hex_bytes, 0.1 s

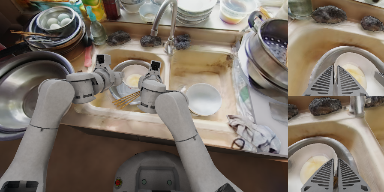R 26 608 384, 2 76 65, 98 12 -17, 10. L -125 599 407, 18 75 64, 98 -18 -7, 9. Camera 680, -1 91 42, 100 1 0

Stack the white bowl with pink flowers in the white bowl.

8008008007FE7FD809FFF8008008008038027FAFFF
